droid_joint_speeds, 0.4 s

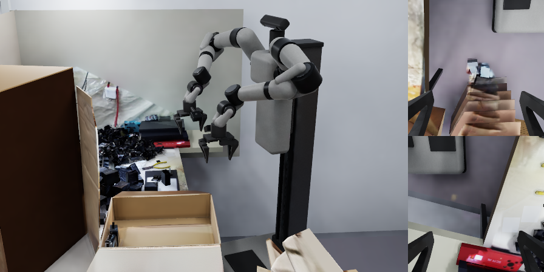R joints -53 73 -75 -142 -6 59 -58, 293 -175 138, -4 2 -100, 100 0 -4, 89. L joints -55 73 -75 -142 -7 57 -58, 304 182 146, 1 0 -100, -100 2 -1, 89. Camera 910 1701 831, -32 -88 -34, -94 34 0

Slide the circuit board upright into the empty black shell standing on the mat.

[0.23, 0.27, 0.21, 0.04, 0.28, -0.57, 0.25, 0.50, -0.17, -0.61, -0.13, 0.33, -0.36, 0.11, -0.37, 0.48]
